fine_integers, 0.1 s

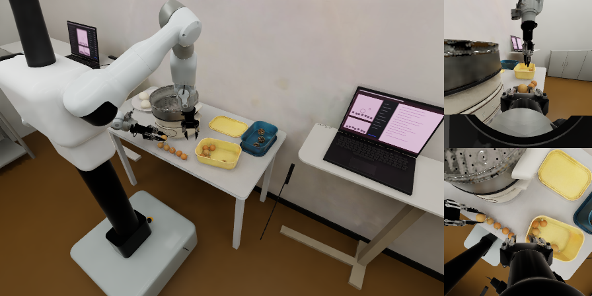R 426 -173 123, 0 0 -100, 60 -80 0, 44. L 380 -5 81, 40 -87 -30, -91 -42 -1, 35. Camera -252 -836 913, 61 42 -68, 57 -82 0
42570,-17335,12324,-29786,-9861,-38,4433,38003,-486,8081,17822,-11560,13164,3544

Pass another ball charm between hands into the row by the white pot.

43903,-19238,11466,-29673,-10292,-48,4483,37204,3080,7242,17612,-11763,12824,2358
